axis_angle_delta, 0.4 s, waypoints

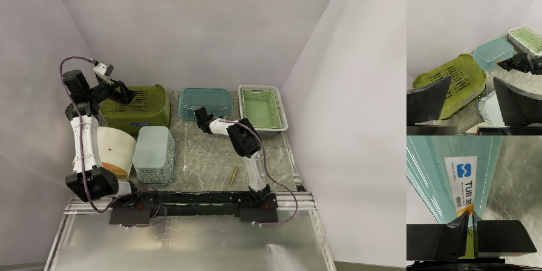R 493 -22 35, 78 -7 -63, -63 -7 -77, 6. L 384 301 382, 82 -54 -18, -55 -84 0, 90. Camera -200 -4 949, 52 -3 -85, -1 -100 3

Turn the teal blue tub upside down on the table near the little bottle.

right position: 0.4 0.3 0.7; rotation: 0.59 -0.81 0.02 1.6; gripper: 0.4
left position: 0.0 0.0 0.0; rotation: 0.16 0.53 0.83 0.1; gripper: 9.0
